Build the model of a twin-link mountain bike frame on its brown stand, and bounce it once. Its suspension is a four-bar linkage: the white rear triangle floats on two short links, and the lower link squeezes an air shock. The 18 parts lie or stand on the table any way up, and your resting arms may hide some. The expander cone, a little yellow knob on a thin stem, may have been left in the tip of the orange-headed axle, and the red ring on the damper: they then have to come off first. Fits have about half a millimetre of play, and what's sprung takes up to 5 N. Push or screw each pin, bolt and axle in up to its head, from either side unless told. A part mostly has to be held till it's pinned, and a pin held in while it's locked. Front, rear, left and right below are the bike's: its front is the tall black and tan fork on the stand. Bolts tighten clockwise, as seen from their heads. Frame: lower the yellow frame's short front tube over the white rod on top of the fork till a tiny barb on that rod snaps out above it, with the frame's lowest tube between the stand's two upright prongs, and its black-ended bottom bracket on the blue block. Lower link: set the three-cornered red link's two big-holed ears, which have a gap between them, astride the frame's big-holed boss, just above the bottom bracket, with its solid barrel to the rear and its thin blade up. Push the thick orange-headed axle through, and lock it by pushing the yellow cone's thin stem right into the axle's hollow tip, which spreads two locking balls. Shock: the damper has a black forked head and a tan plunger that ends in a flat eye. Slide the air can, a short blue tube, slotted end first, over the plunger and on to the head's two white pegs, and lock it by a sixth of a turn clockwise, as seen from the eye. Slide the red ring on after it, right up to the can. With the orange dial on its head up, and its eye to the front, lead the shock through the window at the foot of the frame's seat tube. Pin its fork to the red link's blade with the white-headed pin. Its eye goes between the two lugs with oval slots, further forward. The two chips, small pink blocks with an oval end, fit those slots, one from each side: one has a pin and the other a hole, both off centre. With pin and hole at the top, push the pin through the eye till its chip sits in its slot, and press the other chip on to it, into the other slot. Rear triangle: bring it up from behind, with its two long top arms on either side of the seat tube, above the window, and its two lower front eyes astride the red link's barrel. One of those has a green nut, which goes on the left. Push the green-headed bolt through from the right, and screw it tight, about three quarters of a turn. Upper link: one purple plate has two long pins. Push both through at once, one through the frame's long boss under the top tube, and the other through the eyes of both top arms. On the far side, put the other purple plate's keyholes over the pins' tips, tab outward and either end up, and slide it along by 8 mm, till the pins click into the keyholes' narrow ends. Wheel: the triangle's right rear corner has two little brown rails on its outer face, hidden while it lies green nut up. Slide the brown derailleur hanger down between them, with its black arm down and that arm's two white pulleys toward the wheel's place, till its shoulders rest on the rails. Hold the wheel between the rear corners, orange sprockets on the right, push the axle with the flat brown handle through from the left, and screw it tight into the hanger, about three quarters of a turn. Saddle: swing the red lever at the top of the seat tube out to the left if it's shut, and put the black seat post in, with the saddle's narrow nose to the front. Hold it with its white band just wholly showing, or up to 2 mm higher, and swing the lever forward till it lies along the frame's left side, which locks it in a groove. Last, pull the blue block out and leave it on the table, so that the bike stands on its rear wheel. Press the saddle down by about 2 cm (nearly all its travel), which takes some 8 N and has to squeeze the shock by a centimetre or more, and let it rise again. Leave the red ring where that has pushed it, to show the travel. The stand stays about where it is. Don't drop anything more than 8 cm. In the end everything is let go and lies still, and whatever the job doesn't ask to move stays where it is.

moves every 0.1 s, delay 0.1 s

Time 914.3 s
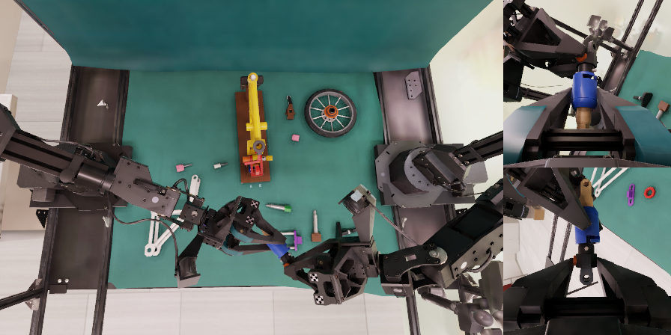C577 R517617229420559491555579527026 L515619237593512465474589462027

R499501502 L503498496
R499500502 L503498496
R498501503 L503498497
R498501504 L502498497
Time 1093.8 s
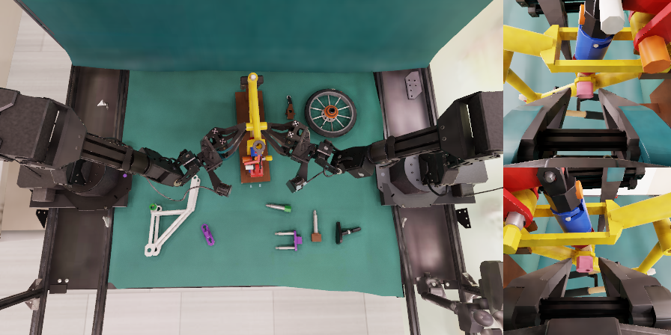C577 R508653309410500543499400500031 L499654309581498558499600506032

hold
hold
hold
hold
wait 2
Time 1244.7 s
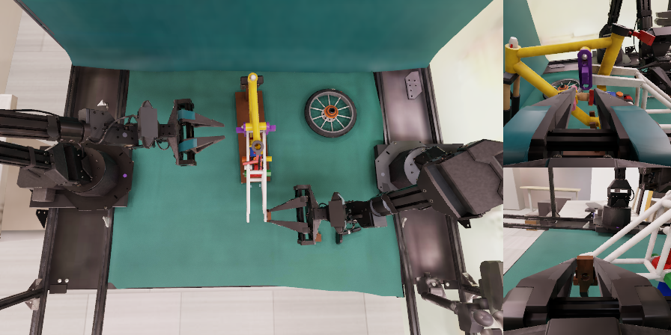C577 R513665253400496495495496600019 L486638300600498506506514401021

R501504503
R501505503
R501505503
R501505503
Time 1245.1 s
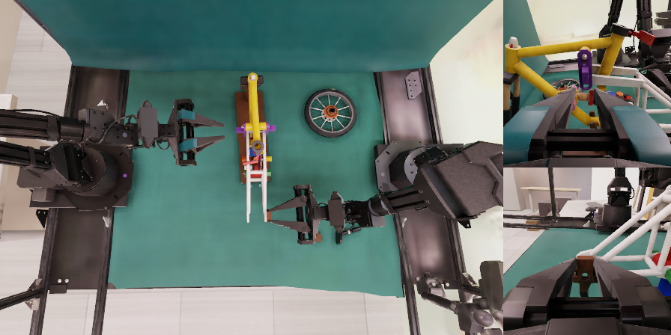C577 R513666253400497495495496600019 L486638300600498506506514401021

R501504503
R501504503
R500503502
R500504503
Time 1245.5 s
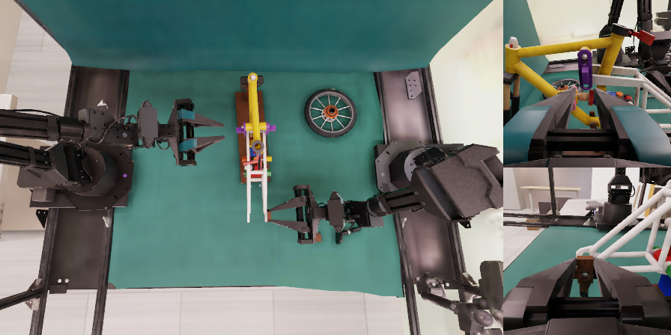C577 R514668253400497495495496600019 L486638300600498506506514401021

R500503503
R500504502
R500504503
R500504502
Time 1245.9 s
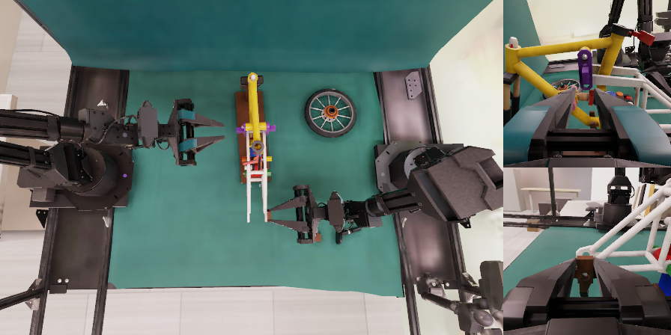C577 R514668253400496495495496600019 L486638300600498506506514401021

R500500500500500500490
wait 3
R500501501500500500514
R500501502500501500510
R500501502500501500508
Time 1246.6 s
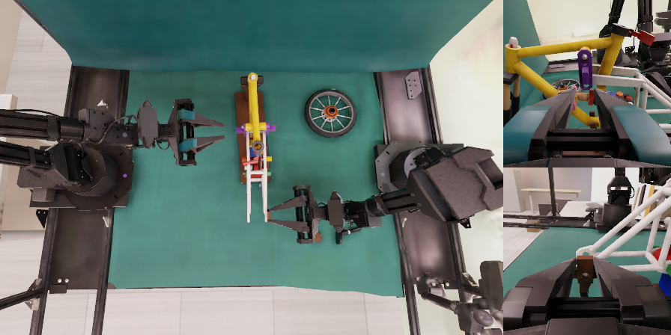C577 R514668253400496495495496600029 L486638300600498506506514401021

R500499502
R500499502
R500499502
R499499502
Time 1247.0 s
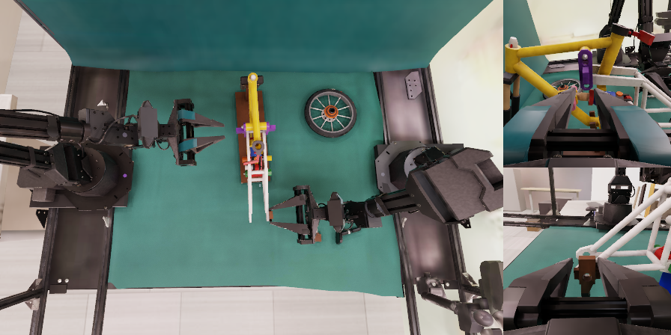C577 R514668253400496495495496600029 L486638300600498506506514401021

R500498502
R500498501
R500498501
R500498501
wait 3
R505499501
R511499501
R522500501500499500500
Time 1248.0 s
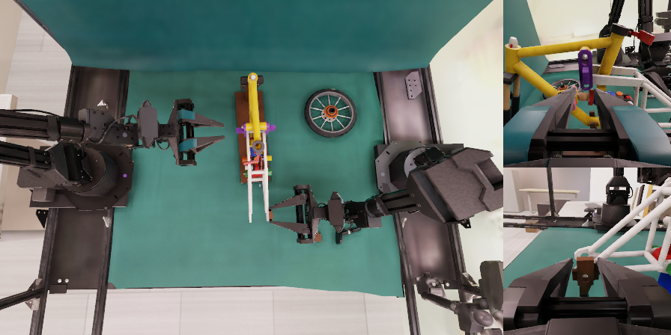C577 R514668254400495496497496600029 L486638300600498506506514401021

R530501499
R524488505496501503500
R515474509492504506500
R500460516489508508500
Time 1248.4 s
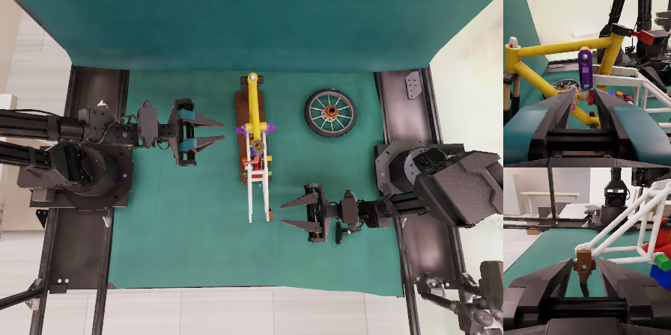C577 R521665255400492497497499600029 L486638300600498506506514401021

R491454518487510509500
R487451521485510509500
R485449523484510510500
R486448526483510511500
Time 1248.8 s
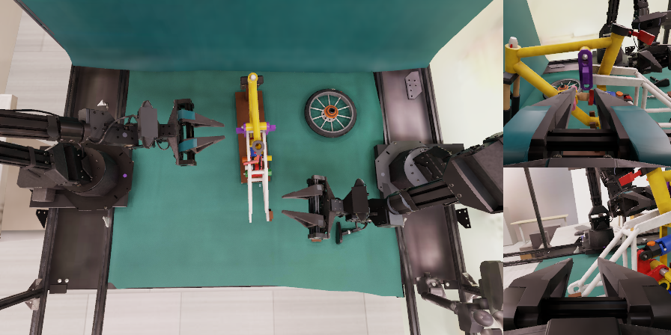C577 R519649260402481509507515599029 L486638300600498506506514401021

R489447526483510511500
R492447527483509511500
R494446527483508511500
R498447528482507511500
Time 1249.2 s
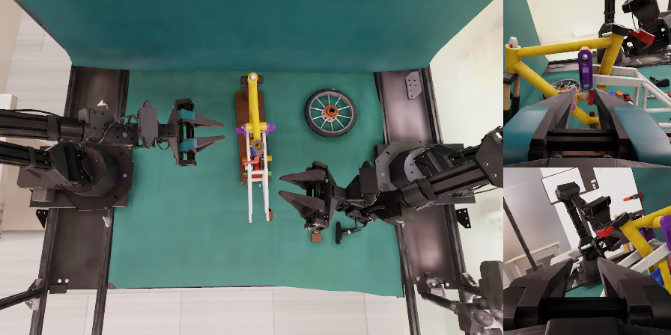C577 R516628270408471527514539591029 L486638300600498506506514401021

R500446528482506511500
R495460516488502504500
R488473504494497497500
R482496489502493490500
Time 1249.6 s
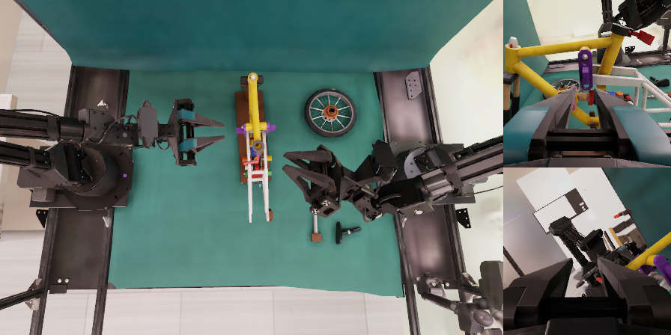C577 R516612277411470535514554583029 L486638300600498506506514401021

R479510481507491486500
R479520475510490485500
R480522474512489485500
R482524474512489485500
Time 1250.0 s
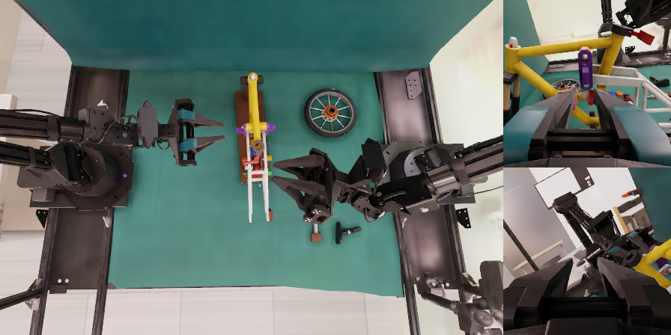C577 R510617269404483522512544589029 L486638300600498506506514401021

R483525474513489484500
R486525475513489485500
R487526475513488485500
R489526475513488486500
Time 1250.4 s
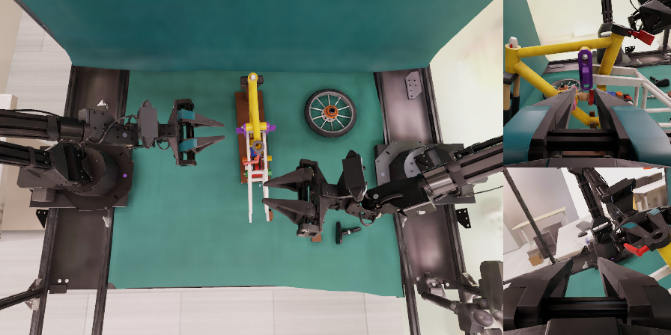C577 R507624262400496509507530595029 L486638300600498506506514401021

R491527477513488486500
R493526478513488486500
R494526479513488487500
R496526480513488487500
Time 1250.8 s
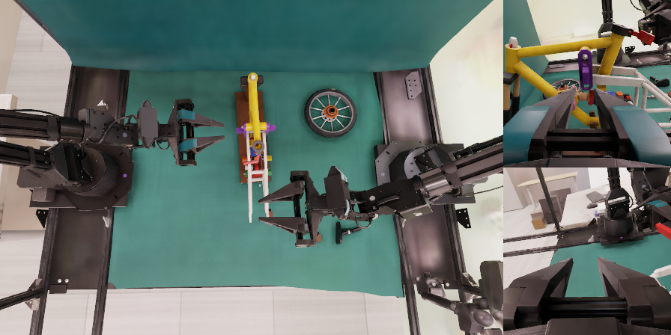C577 R505633253401513495497515599029 L486638300600498506506514401021

R498527480513488487500
R499527482513488487500
R501527483513488488500
R503526484513487488500
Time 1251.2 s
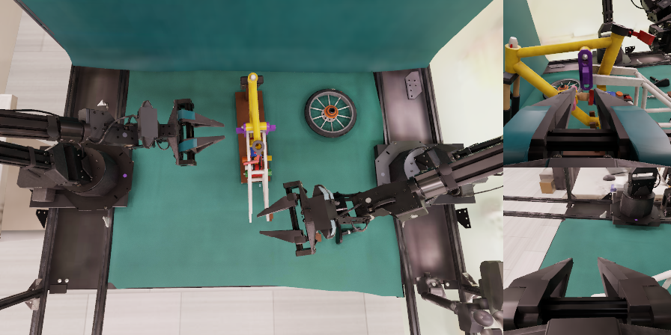C577 R506642247406529484483500599029 L486638300600498506506514401021

R504526485513487488500
R505525486513487488500
R506525488512487488500
R508524489512487488500
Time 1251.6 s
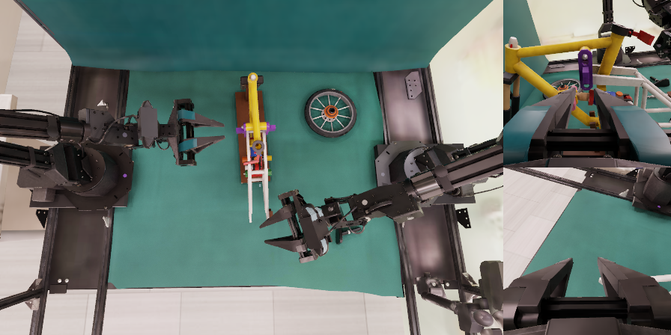C577 R508651241415546475466488593029 L486638300600498506506514401021

R509525491513487489500
R510523492512487489500
R511523493512487489500
R512522495512487488500
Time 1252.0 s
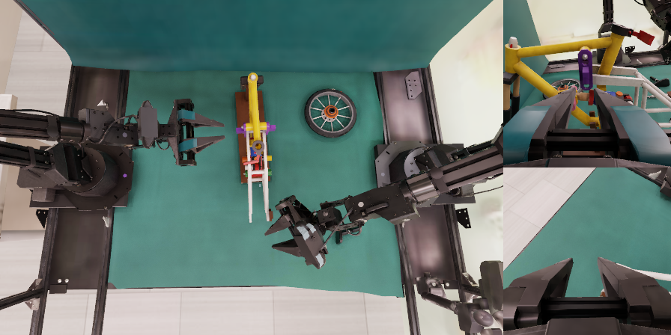C577 R513660238426560470449480584029 L486638300600498506506514401021

R513522496512486489500
R514521498512486489500
R515521499511487488500
R516520500511487488500
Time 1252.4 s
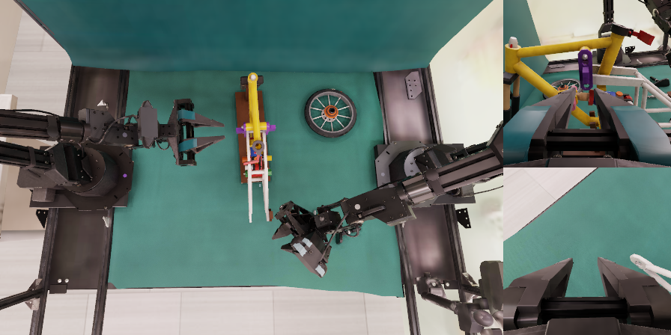C577 R520668236443576468431476568029 L486638300600498506506514401021

R516519502511486488500
R517517504511486488500
R518517504511486488500
R519516506511487488500
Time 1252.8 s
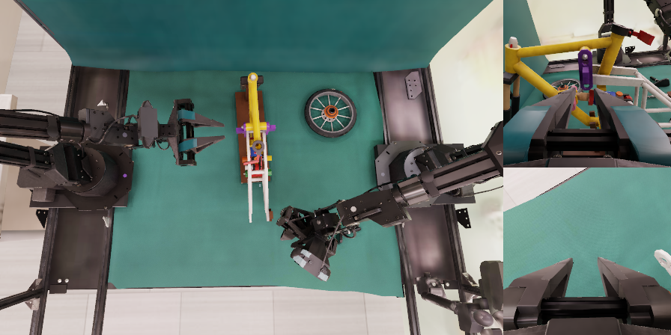C577 R526673236457585470418478553029 L486638300600498506506514401021

R519514506510486488500
R520513508510486487500
R520512508510486487500
R521511511510486487500
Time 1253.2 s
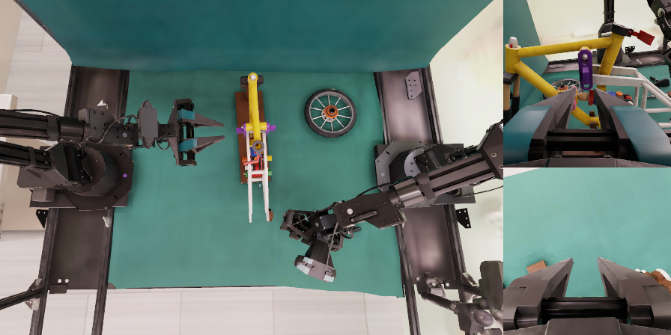C577 R534678239475594476408484535029 L486638300600498506506514401021

R521509512509486487500
R520507512509486487500
R518505512508488488500
R513503510506491490500
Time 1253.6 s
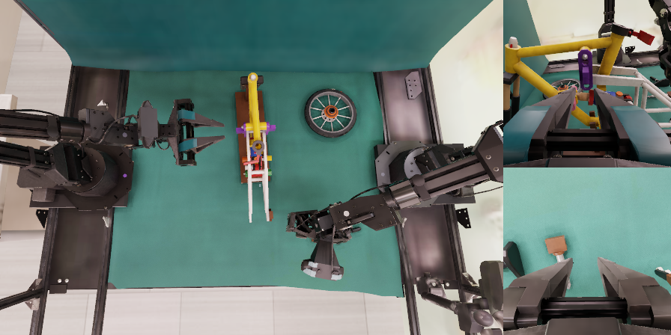C577 R541681243492598484402495517029 L486638300600498506506514401021

R511503508505493492500
R509502508504494493500
R508502507504494493500
R506501506503495494500
